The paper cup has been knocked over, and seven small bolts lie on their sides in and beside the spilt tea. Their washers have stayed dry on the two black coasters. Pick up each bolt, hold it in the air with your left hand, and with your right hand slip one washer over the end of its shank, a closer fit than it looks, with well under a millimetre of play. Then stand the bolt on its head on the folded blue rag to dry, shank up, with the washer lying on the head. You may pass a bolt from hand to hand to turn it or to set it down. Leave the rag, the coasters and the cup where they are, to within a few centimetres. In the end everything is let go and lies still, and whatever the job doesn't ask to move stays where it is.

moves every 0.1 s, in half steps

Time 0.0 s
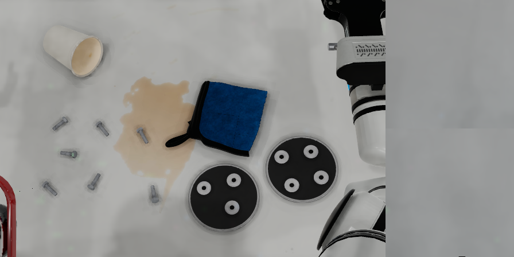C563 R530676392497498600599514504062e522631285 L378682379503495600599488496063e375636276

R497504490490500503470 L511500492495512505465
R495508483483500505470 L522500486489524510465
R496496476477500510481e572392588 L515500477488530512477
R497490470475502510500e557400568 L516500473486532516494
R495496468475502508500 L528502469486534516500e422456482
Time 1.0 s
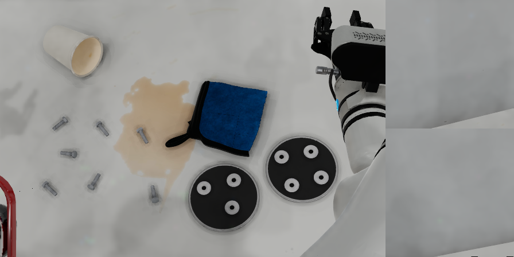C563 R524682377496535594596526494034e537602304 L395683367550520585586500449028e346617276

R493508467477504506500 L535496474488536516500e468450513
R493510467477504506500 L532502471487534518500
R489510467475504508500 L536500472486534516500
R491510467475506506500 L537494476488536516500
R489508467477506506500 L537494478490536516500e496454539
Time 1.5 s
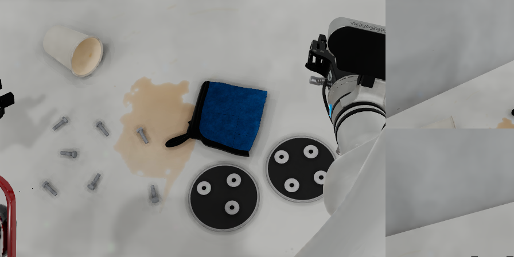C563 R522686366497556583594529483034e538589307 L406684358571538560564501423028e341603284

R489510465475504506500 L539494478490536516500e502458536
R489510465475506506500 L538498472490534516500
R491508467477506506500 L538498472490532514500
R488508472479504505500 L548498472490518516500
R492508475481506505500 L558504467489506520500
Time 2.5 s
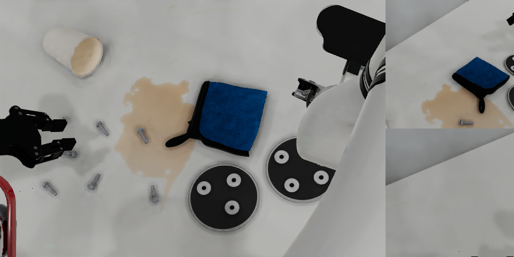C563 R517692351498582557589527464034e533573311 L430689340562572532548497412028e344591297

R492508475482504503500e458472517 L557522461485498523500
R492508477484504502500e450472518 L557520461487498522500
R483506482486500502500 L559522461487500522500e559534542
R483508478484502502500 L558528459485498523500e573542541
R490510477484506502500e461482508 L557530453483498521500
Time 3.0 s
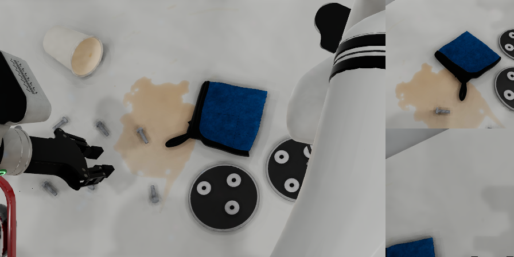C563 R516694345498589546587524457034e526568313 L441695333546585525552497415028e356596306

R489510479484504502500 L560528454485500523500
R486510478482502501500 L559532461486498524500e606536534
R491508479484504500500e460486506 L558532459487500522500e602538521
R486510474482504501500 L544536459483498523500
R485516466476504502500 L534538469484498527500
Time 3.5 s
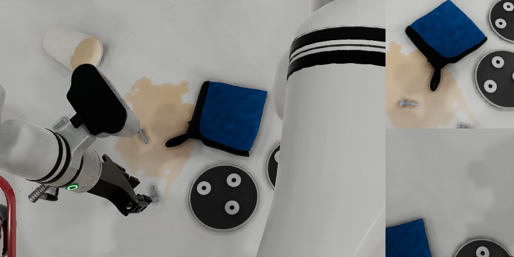C563 R513697339499595532584518449034e517565315 L452703324527595514555497417028e381603314

R487518466474506502500 L522520484479454519500
R490516471478506501500 L514506486475420510500
R493510481486504500500 L501502494485444506500
R493510483488504500500 L497502494489454506500
R493512483488504500500 L501500496489448506500
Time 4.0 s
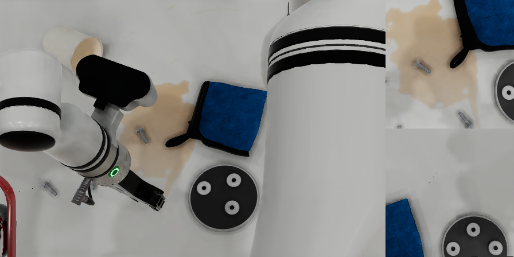C563 R511701332499599514581509442034e512565315 L454706322511599506590493458028e395606314

R496510484488502500500 L499502496491452507500
R496508486490502500500 L501502494493460505500
R497508490494504499500 L501500496494470503500
R497510490490504500500 L500500498493452507500e529490502
R499512492486504500500 L500500498492430511500e544488499
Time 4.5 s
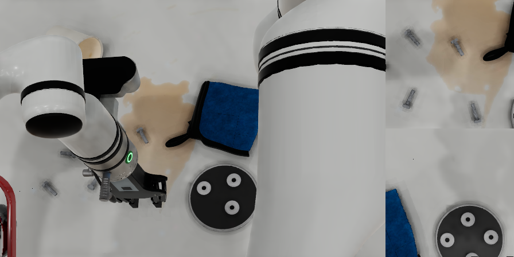C563 R510703329500600505579503439034e511567316 L454706322504600503600496502028e401606313

R499512494486504500500e518518501 L502498500494434511500
R499508492492504499500e518512499 L503498495495468505500
R508502497 L501500496498494502500
hold
hold
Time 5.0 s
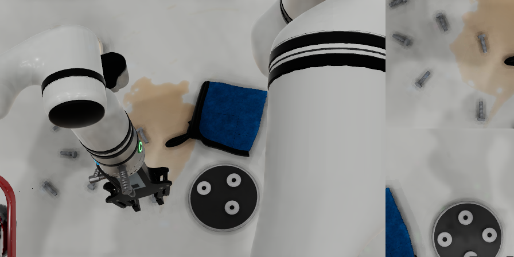C563 R510704328500600500578500437034e513569316 L455706321500600500597500524028e406606312

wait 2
R502504502 L499506504
R507508503 L499512504
R509512507 L501514504
R509512505 L503514504
R509512505 L501514504
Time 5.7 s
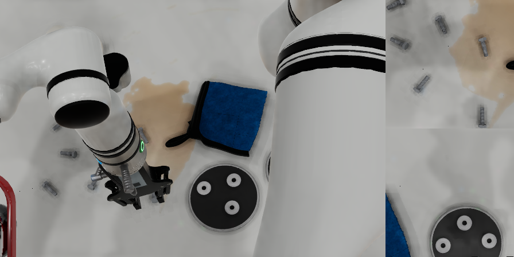C563 R511706329500600500578500437034e514571316 L454708323499600501597501523028e407607311

R509512505 L501514504e506494501
R509514505e518516499 L500514502e507492503
R509514503e520516499 L505510507
R513512504 L503512508
R509512505 L502514502
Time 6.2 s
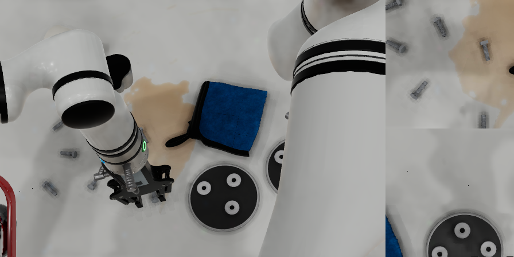C563 R514709330500600500578500437034e518575316 L454712324499600501597501523028e409606311

R505512505 L504514497
R504514499 L502514498
R504516499 L502516498
R502516502 L500516498e508496499
R502516502 L502516498e508494501
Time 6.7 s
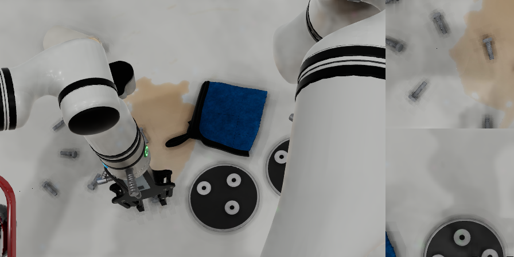C563 R515712331500600500578500437034e519578316 L454716324499600501597501523028e410607310

R504516501 L507512503
R504514499 L504510501
R500514500 L503512495
R500514500 L502514498
R500512500 L501512496
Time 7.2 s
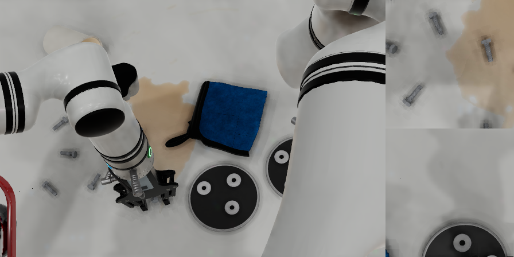C563 R515716331500600500578500437034e519581316 L454718325499600501597501523028e412608309

R500508500 L501506496
R498506498 L501502496
R498506498
R500506500
R500506502
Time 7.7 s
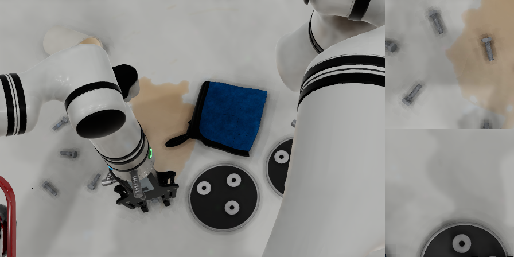C563 R515717331500600500578500437034e519583316 L455719325499600501597501523027e412608309

R500506502
R500500500 L500500500
R500500500
hold
hold
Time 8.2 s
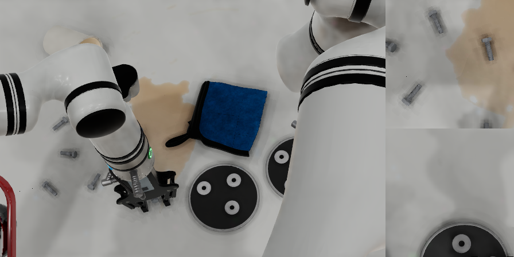C563 R515717331500600500578500437034e519583315 L455719325499600501597500523027e412608309

hold
R501502504
R501504504
R500500500
hold
R500498500
R500496500
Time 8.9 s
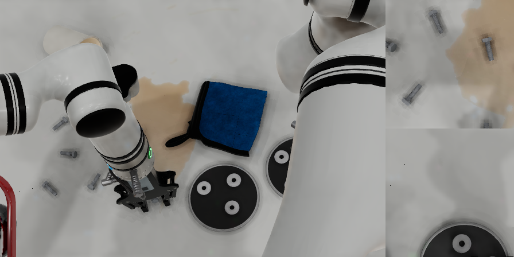C563 R515717331500600500578500437034e519583316 L455719325499600501597500523027e412608309

hold
hold
R501500504500500500495 L500500498
R501500506500500500495 L502502498
R501500504
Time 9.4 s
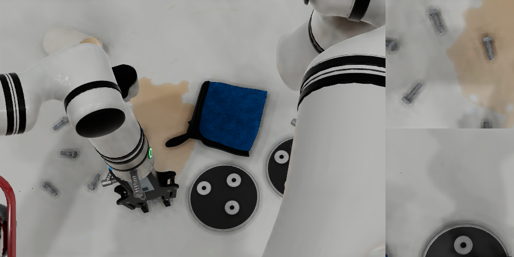C563 R515717332500600500578500437030e519583316 L455719325500600500597500524027e412608309

hold
hold
hold
R500504500500500500495 L500502498500502500490
R500506500500500500495 L500504498500502500490
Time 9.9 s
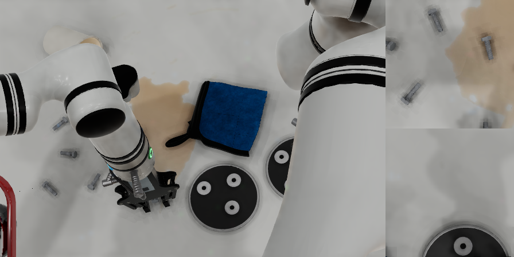C563 R515717332500600500578500437028e519583315 L455719325500600500597500524023e412609308

R500504498498500500486 L498502498500500500477
R498502498498500500488 L500502500500500500482
R500502498500500500492 L500500502500500500491
R500502498500500500494 L500500502502500500491
R500502498500500500494 L500500502502500500491
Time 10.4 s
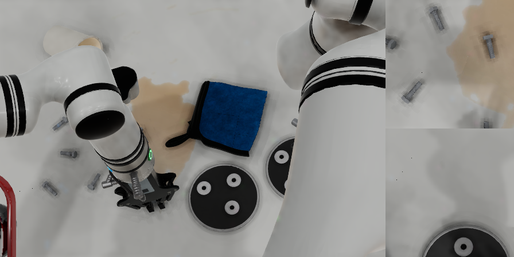C563 R515717332500600500578500437021e520584315 L455719324500600500597500524010e412609309

R500500498500500500494
R500500498500500500504
hold
hold
R486470500499502506500 L501482504502506490491
R472440504498506510500 L501464506505512479491
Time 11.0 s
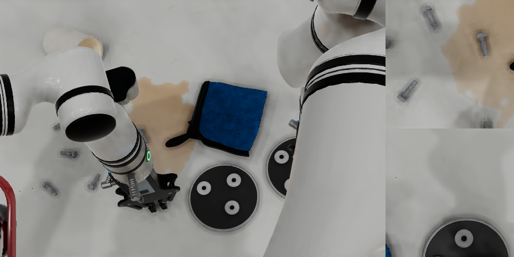C563 R513714331497600498578501437021e520581315 L456717324505600501598494520010e408608310

R465430520500508510500 L493460517507512479491
R459438524501506508500 L488466524507508481491
R450442520502506510500 L493470521505508481491
R466460515501504506500 L492482515504504487491
R466462515501504506500 L493482517504504487491
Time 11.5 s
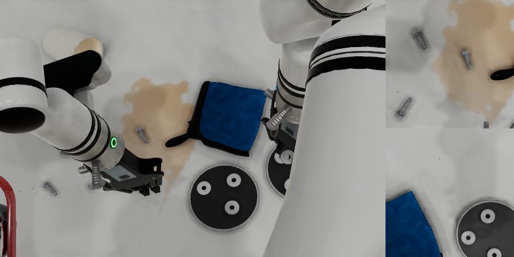C563 R503701334490599498574506433021e521570315 L455709328521598505597478512010e391604314

R454458515499504508500 L497476517505510483491
R443450521500506510500 L493472523507508481491
R466468515501504506500 L495484517504504489491
R464468516501504506500 L495482519506504487491
R450462514500506510500 L501474522507510479491
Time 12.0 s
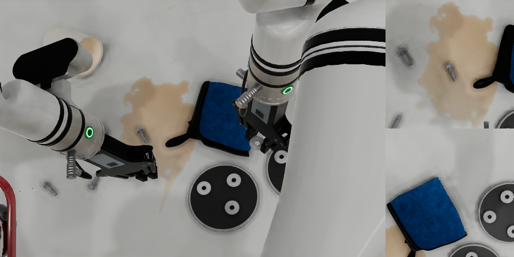C563 R492693337483599498571510430021e519565314 L455704332536593508593464502010e379603314

R448462518500506510500 L494476525507508481491
R452464519500506510500 L490474528509506480491
R444460519500508512500e510492497 L496466529512510474491
R442462519500508514500e516496496 L491462536512510472491
R456470517500508514500 L489462534512508472491
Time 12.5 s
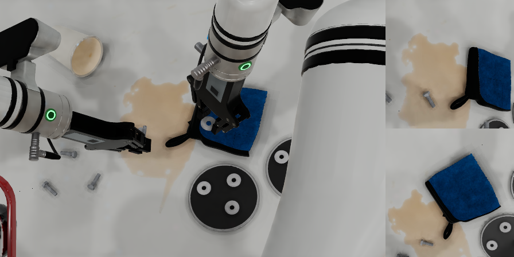C563 R478683340472596498565517426021e520563314 L455695339556582512582445485010e365604308

R459476512498510514500 L491466524512506472491
R459476512498510514500 L492476511510504474491
R465482509498510514500 L494492501536534484491
R467484509498510514500 L497500496558556493491
R483492507499506508500 L502504488538540496491
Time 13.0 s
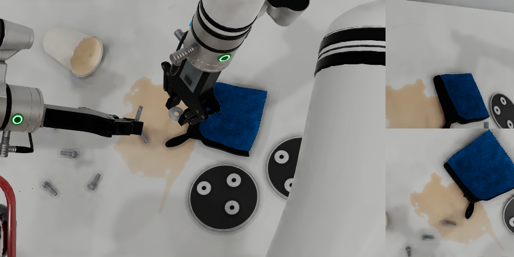C563 R469679342461592499557523421021e523565313 L454690343572568516564446445010e357612297

R483492509499506508500e522518497 L502506490544542497491
R477490510498508512500e528524496 L503502495566558498491
R493498505499504508500 L502504490542536496491
R494500503499504506500 L504506485546536495491
R481496505500506510500 L505498495576554496491
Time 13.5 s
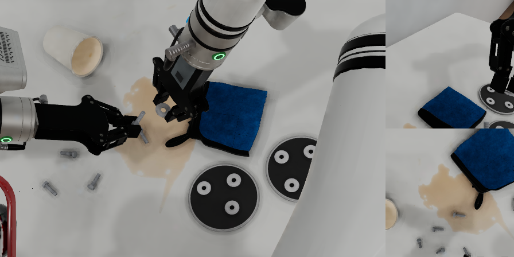C563 R464677343454589499552526419021e527568313 L454690343579558518529490405010e358621288

R487498506499506508500 L506504489544534497491
R490504503 L508504487506508497491
R486504502 L506496497
R486502500
R490504502
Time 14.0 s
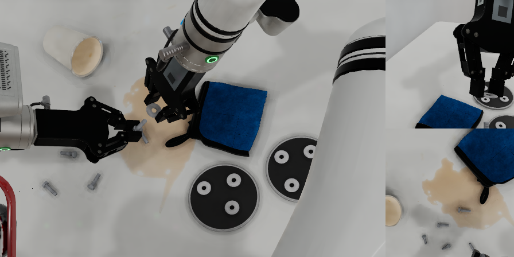C563 R461678343451587500550527417021e527570313 L454691342581556517520500402010e360625285

R490508502
R490510502
R490510502
R494504503
hold
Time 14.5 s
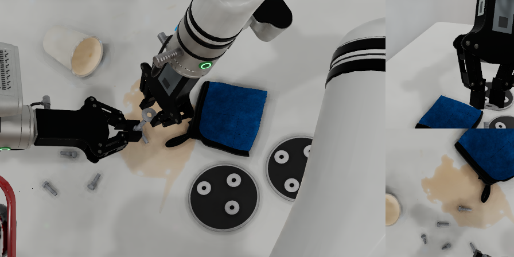C563 R460680343451587499550527417021e525571314 L454691342581556517520500402010e360625285

R501500504
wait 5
R493510497
R487520494
R489518492
R493512493
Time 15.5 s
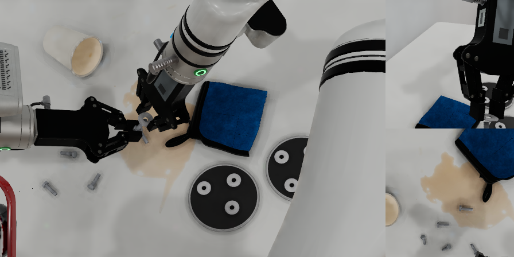C563 R458683342451587500549527417021e524573314 L454691342581555517520500402010e360625285

R495508497
R496506501
R497504507
R500504502
R503506493
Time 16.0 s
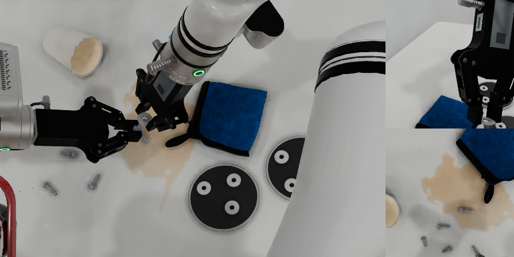C563 R457684343451587500549527417021e523574315 L454691342581556517521500402010e360625285

R502506498
R499504504
R498502502
R498502498
hold
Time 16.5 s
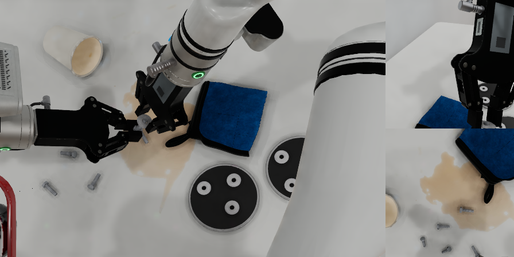C563 R457685343451587500549527417021e523575315 L454691342582555517521500402010e360625285

hold
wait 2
R498504498
R494506499
R494508499500500498514
R494506499
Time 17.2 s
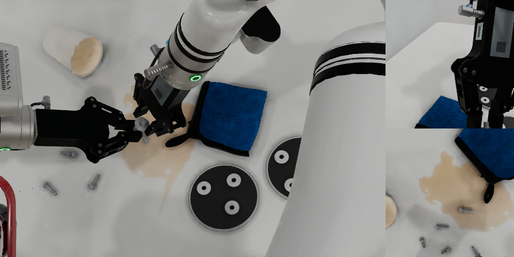C563 R456686342452588500549527417027e522576315 L454691342582555517520500402010e360625285

R496502499
R498500500500500500493
R500500500500500500467e510508498
R500500500500500500469e510508498
R504504497500498500484
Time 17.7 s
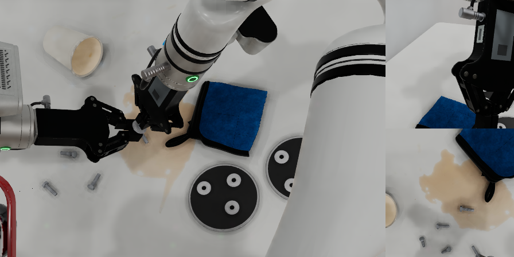C563 R455686342452588500550527417003e522576315 L454690342582555517521500402010e360625285

hold
hold
hold
hold
hold
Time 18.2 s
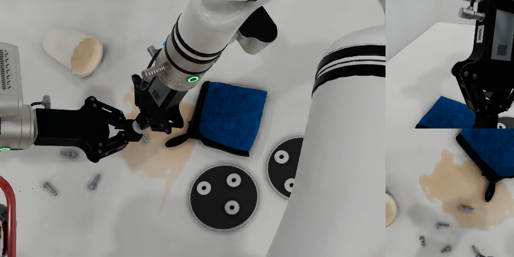C563 R455686342452588500550527418003e522577315 L454690342582555517521500402010e360625285

L500502500500500500514
L500502500500500500511
L498498498500500500508
R496498499 L496496501
R518498513503494493497 L483496507509506509500
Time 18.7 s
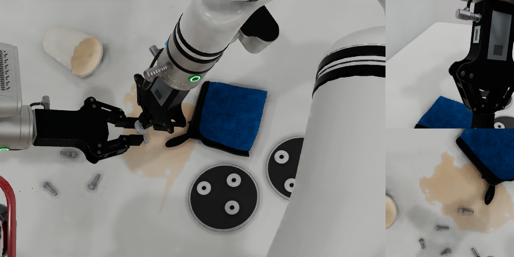C563 R457687343453588500551527418003e522577315 L454690342581556516519501402020e359624285

R541500530508488485497 L472498512517510518500
R553510544511486482497 L473504522519512521500
R549518545509486482497 L480510527519514521500
R542520536506490485497 L488510524517512518500
R538524535507486483497 L490512526517512518500
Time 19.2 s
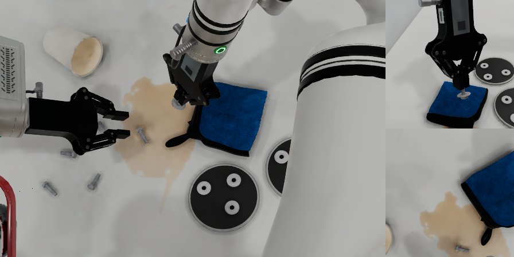C563 R469690353466594503563524426003e518578316 L448693346572567517507518402020e357619290

R544528538509482480497 L490518528520516523500
R526520524506488487497 L495510521514512514500
R521520519506490485497 L497508521514512514500
R528526524509484480497 L493516521516516522500
R529526532511482478497 L498516525520522525500
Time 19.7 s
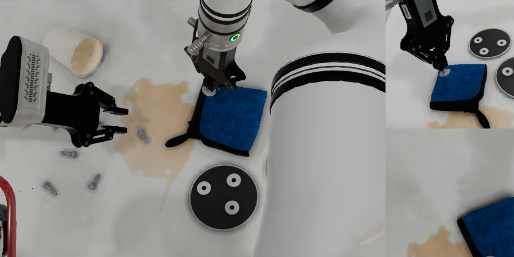C563 R479696361481598507575519436003e512583317 L446697350562577517489531405020e361615297

R524528527511482478497 L498512529520522525500
R519526519510480476497 L499514522516522526500
R515526518510480476497 L501512520516524526500
R509524517511480478497 L503512518516526524500
R506524513511482478497 L503512518514526524500
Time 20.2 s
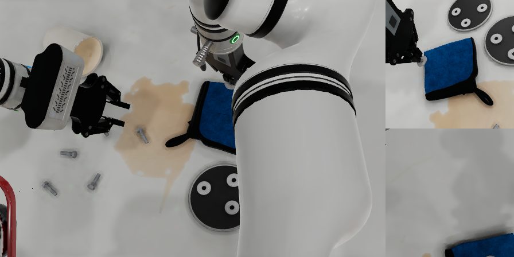C563 R485703366501599515586507449003e502587316 L444702355546587518462538416020e368610306

R501522508511482480497 L502512516512526524500
R497522507509482480497 L506510513512528524500
R494524501504488489497 L506510511510528525500
R491524497502494498497 L505508509510526525500
R497516496 L507504505506516515500
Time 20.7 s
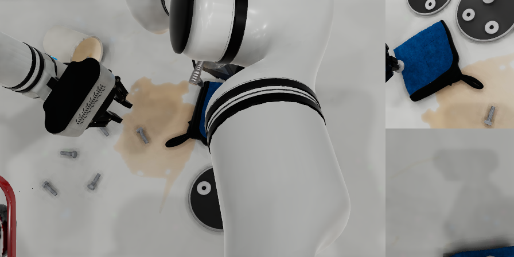C563 R486708367509597521591501458003e496592315 L444705358531594517437533430020e379606312

R500512498 L509504503504516514500
R498512500 L501510506505522519500
R498512498 L507506503504518514500
R499510496 L508504501502518516500
R500510498 L502508502503524522500
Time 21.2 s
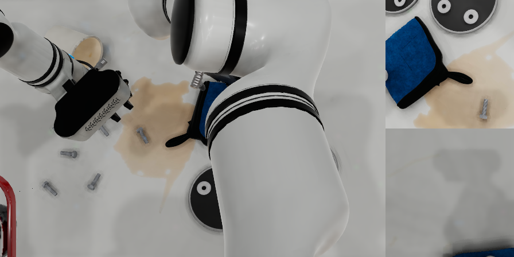C563 R486710368509597521591501458003e495594314 L443707360518597517422525443020e388604314

R498508498500500500514 L508508501503526522500
R497506496498500500511 L510510498501526520500
R497504496498500500509 L508506497500514512500
L511502494
R497502494 L506500497
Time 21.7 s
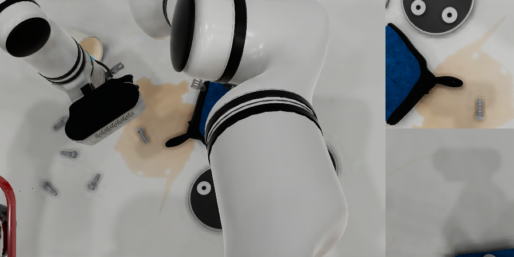C563 R486711368509597520591500458013e495596314 L443708360509598516413516454020e398603315

hold
hold
R499498504
hold
hold
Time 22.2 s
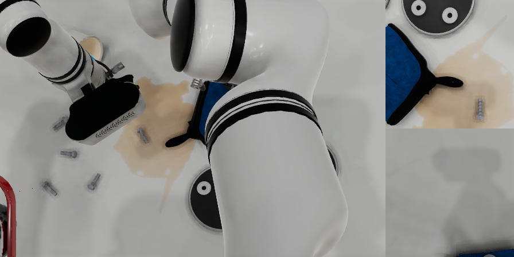C563 R486711368509597521591501458013e495596314 L443708360509598516413516454020e398603315

R499502496
hold
hold
hold
R500480500 L503506495
R500460500 L507510491
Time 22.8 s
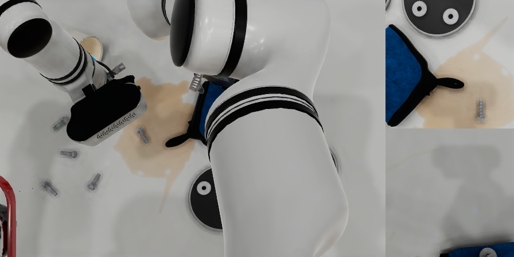C563 R485709366509598519591500458013e496593314 L444709359509598516413516454020e399604314

R523456490498504502515 L506514489
R545464475496510503515 L505514491
R559482461492512503510 L503514493
R557494463495510505500 L501514494
R552502468495510505500 L501512494
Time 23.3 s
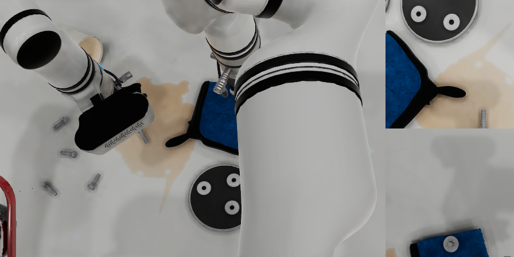C563 R495705357507599513587500451027e505581317 L446712358510598516412516454020e400605313

R553508464493510505500 L499512496
R552512460493512505500 L500512498
R550512460493510505500 L499512496
R545516467495510505500 L501512496
R542520471495510505500 L500512498
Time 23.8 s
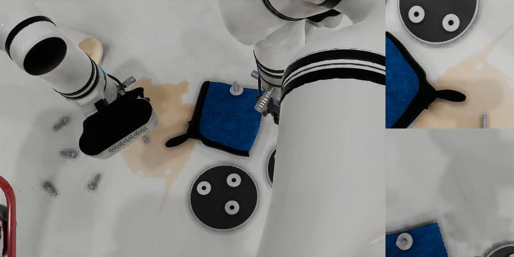C563 R506708348503600506583501445027e516581316 L446714357509598516412516454020e402607313

R538522470494508503500 L500510498
R531518475496508503500 L502508498
R522518484496508503500 L502508498
R517520489496508503500 L502508498e500498502
R511518494496506503500 L502508498
